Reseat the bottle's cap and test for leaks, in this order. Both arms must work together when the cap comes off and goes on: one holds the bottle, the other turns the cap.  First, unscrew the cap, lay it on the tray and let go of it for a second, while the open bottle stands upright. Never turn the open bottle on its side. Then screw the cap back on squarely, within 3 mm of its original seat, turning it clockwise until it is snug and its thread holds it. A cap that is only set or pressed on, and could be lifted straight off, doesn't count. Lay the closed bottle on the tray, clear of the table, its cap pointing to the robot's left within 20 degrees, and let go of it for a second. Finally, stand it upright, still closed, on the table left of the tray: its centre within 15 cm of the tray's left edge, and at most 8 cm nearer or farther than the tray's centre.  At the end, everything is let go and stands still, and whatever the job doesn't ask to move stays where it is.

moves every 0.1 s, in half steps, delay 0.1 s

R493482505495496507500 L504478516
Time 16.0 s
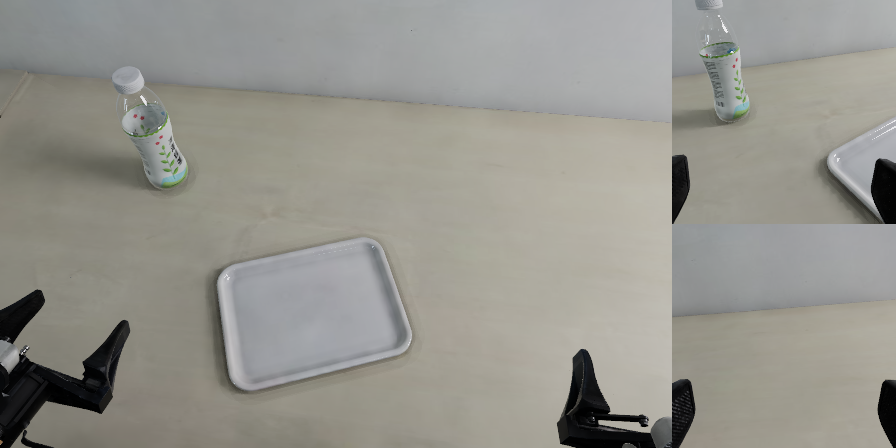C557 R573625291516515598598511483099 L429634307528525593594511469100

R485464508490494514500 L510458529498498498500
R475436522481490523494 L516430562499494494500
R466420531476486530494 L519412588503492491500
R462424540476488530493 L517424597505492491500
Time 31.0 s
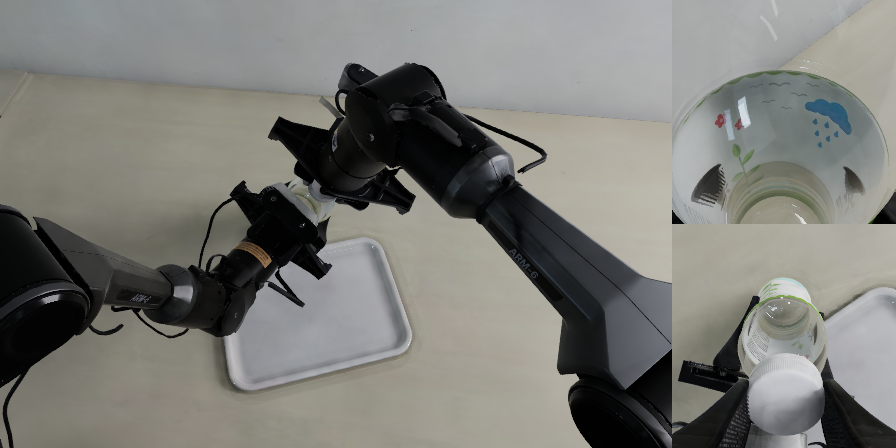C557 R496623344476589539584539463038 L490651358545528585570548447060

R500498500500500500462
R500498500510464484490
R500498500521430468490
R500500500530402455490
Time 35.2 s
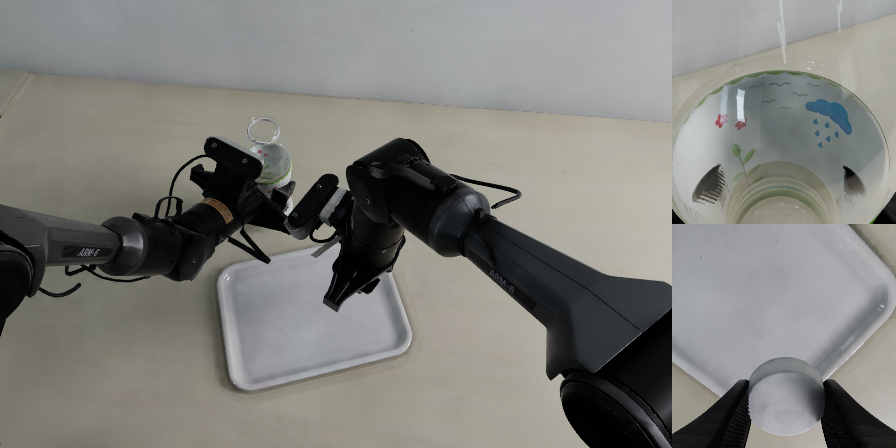C557 R506651327493599511560495580038 L476652368541543581586512451060

R508578485485502492490 L480512515487494492490
R506568487489502494490 L487518510489496496490
R504560489491502495490 L493522505492498499490
R506558489491502497490 L494522503494498499490
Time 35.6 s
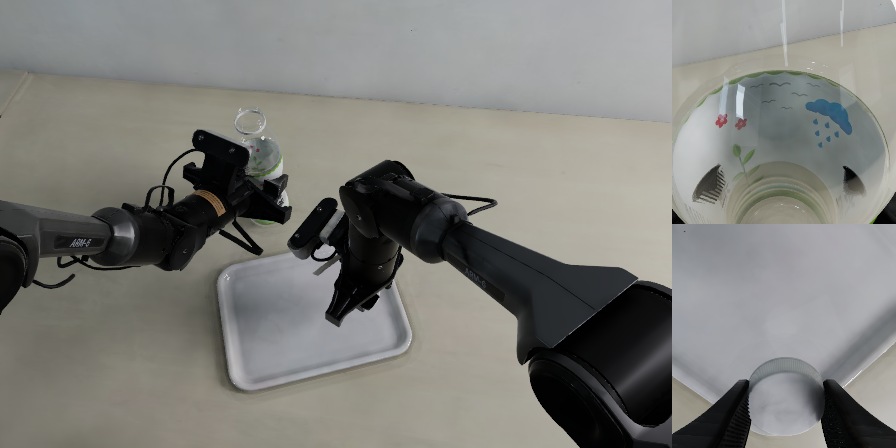C557 R508662325498600504560498580038 L474653370540545580588504453060

R506554489491502497490 L494520503
R506546489491502497490 L494516503
R505540491493502497490 L495514505
R505538491494502499490 L495512505
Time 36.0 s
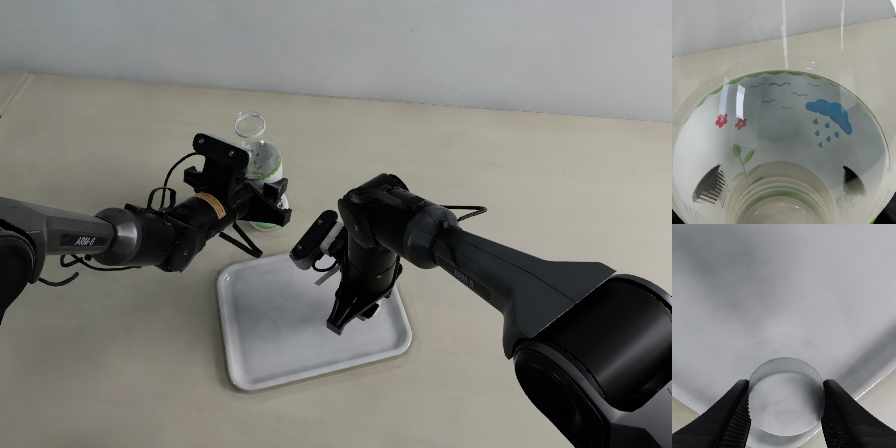C557 R508667324499600502560499580038 L473655370540546579588503453060

R504536489494502499490 L494512503
R504536489494502499490 L494510503496498501490
R504536489493502497490 L494510503
R504532489494502499490 L494510503
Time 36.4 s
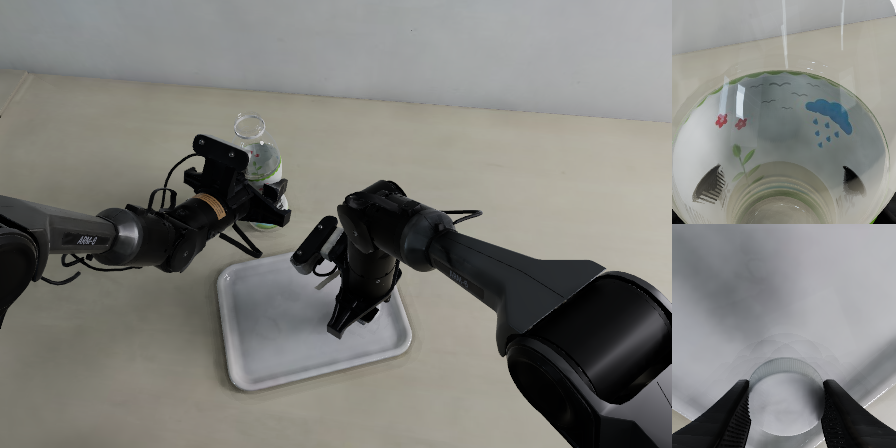C557 R509670324500600501560499580038 L473655371540546579588503453060

R505526491494502499490 L496510503
R505520491 L496510503
R503518491 L496510503
R503518491 L496508501
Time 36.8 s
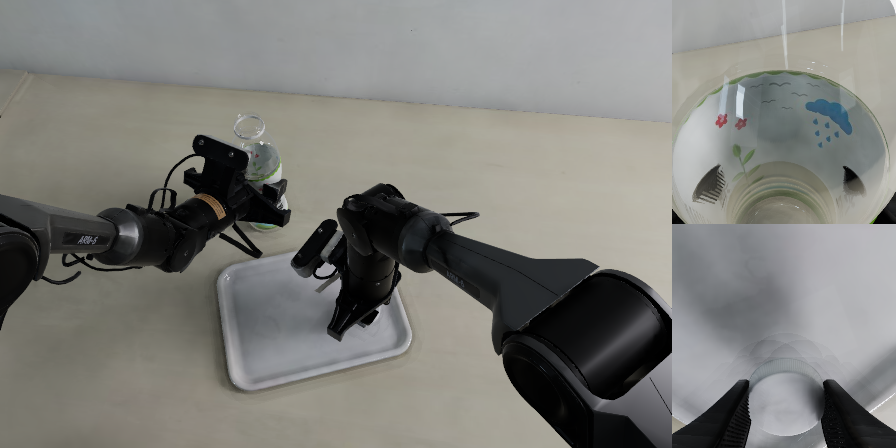C557 R509671324500600501560499580038 L473656371540546579588503453060

R503518491 L498506500
R503514493 L498504500
R503510495 L498504500
R502504498 L498504498
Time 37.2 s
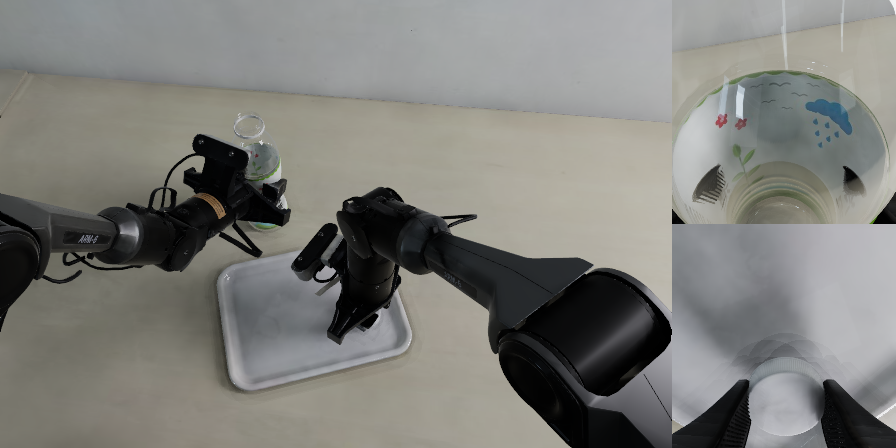C557 R509673322500600499560501580038 L473656371540547579589503454060

L498504498
L498504498
L498504498
hold
L498504498
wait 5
R500506500
R500512500
R500518500
R500518500
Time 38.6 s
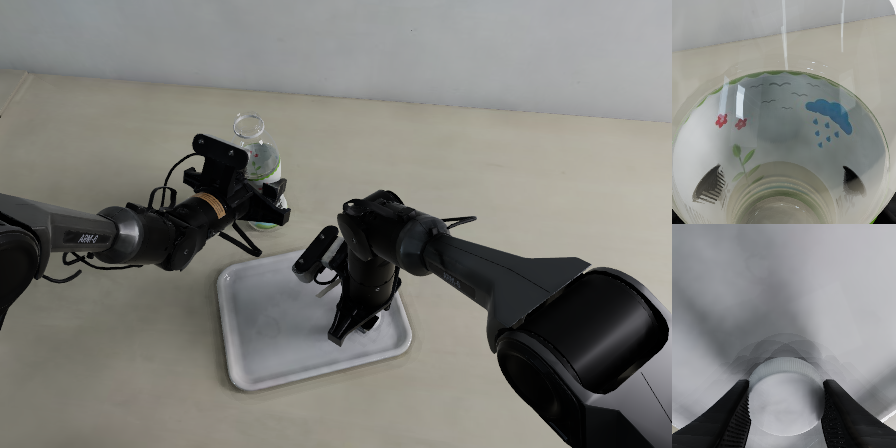C557 R509674322500600499560501580038 L473656371540547579589503454060

R500518500
R500518500
R500518502
R500520502
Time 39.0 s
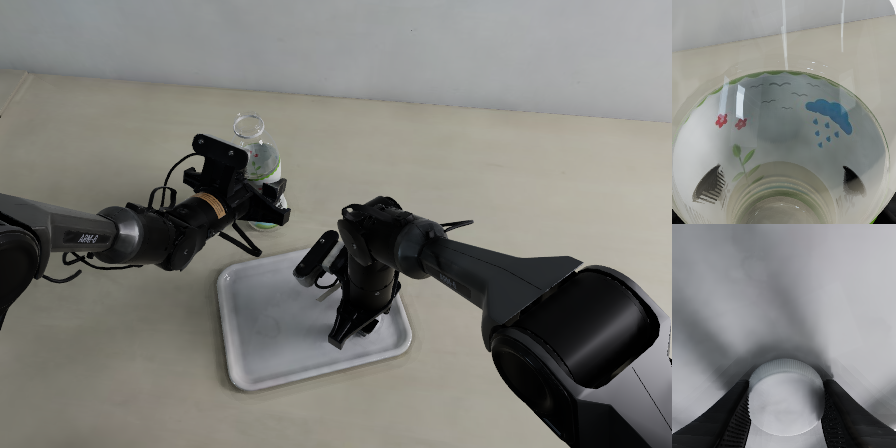C557 R509676322500600499560501580038 L473656371540547579589503454060

R500500500
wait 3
R500502500500500500534
R500502500500500500534
R500502500500500500528
R500502500500500500509
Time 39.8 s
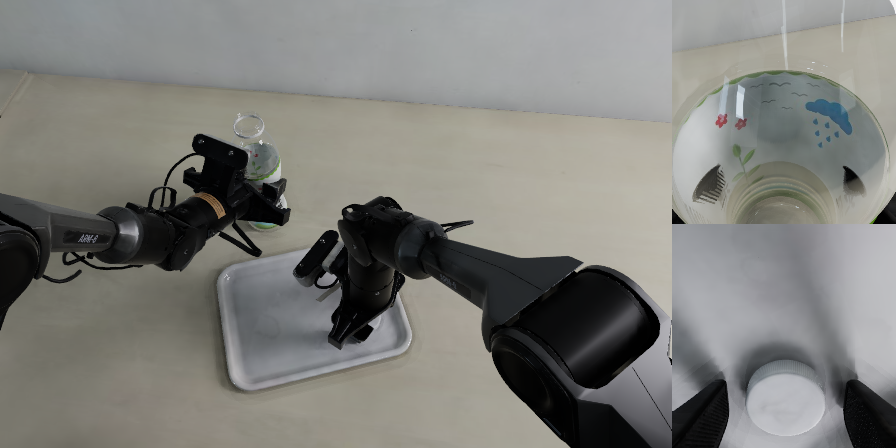C557 R509676322500600499560501580070 L473656371540547579589503454060

hold
hold
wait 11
R500500500500500500460
R502500500500500500460
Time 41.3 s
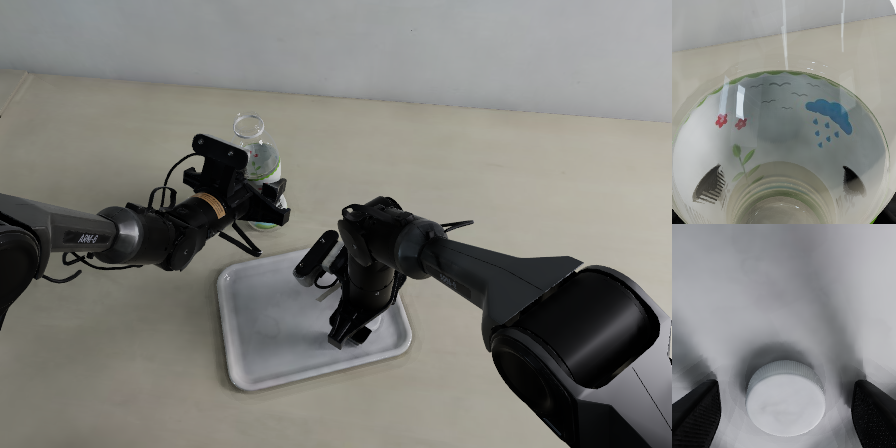C557 R509677323500600499560501580057 L473656371540547579589503454060

R501500496498500498460
R499500492498498498461
R499500492498498498462
R499500494498500498462
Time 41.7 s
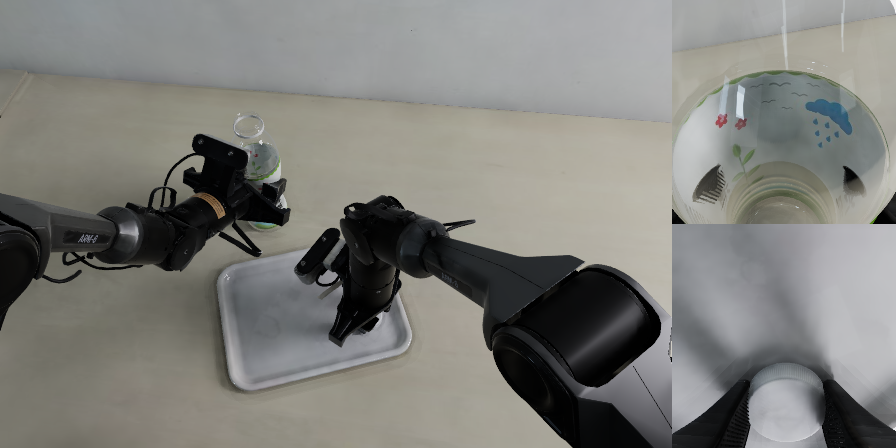C557 R509677323499600500561500579038 L473656371540547579589503454060

R499480496500500500490
R498458498
R494432503505498503490 L504490497
R491404507509498505490 L505480495502502502490
R486398514511498506490 L507476495
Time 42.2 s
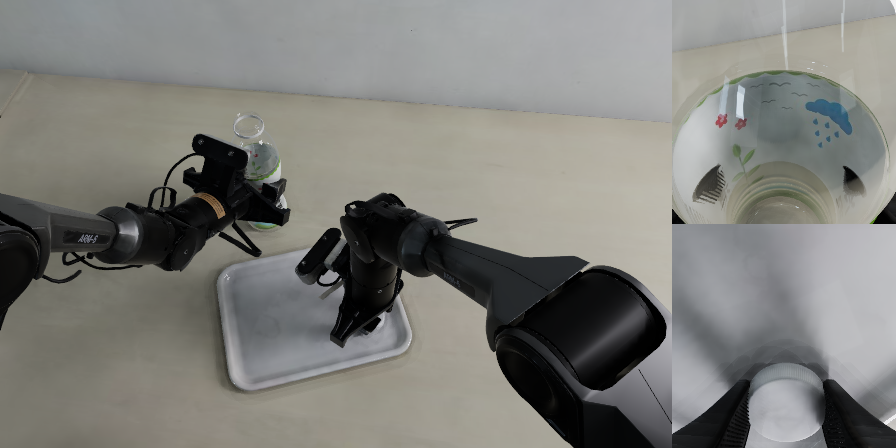C557 R509672323500600499561501579038 L472656371540547579589503454060

R484392517516498510490 L517472491509504505490
R486392516518498511490 L526466488517508507490
R484388517520498513490 L536462484522510511490
R488412512516498510490 L533462489519508505490
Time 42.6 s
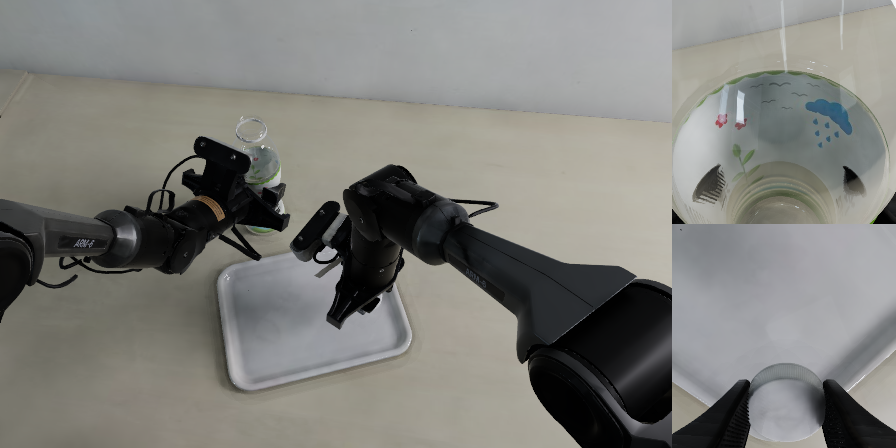C557 R507658326495600507561498580038 L473656368539548579587509451060

R488410512518498509490 L533462491521506505490
R488404512520498511490 L535462491523508505490
R486388514522498515490 L541462488528510508490
R490408512518500511490 L533462493523508505490
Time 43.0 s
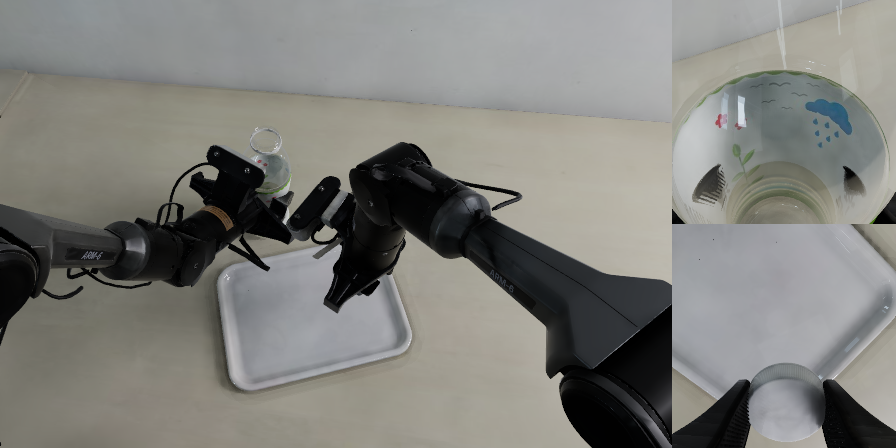C557 R506647328490598515561495579038 L477655365540545580584518448060

R490408512520500511490 L536464495523506505490
R490404512522498513490 L536464495525506504490
R486390514524498514490 L541464490529508506490
R490408512520498511490 L534464495525506502490
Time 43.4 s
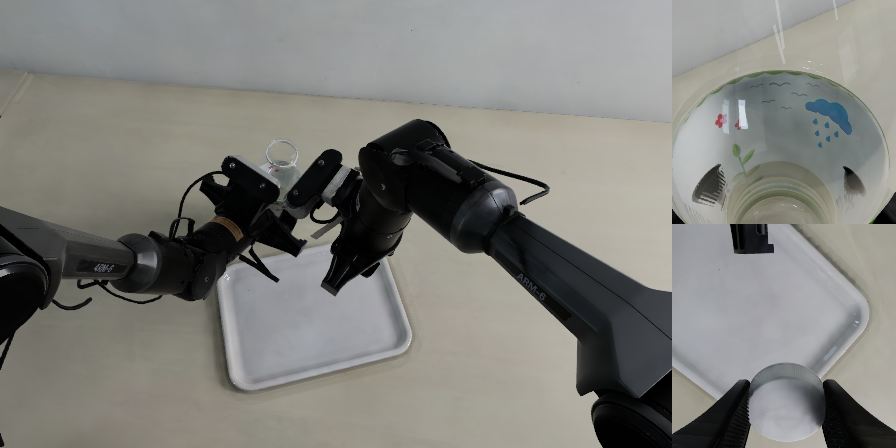C557 R504636330484596523561491579038 L480655362540542581580527446060

R486410516520500511490 L532466495525506502490
R485414519520500511490 L532466495523506503490
R483412521520500513490 L534466495523508503490
R487416518520498511490 L532468495523508503490
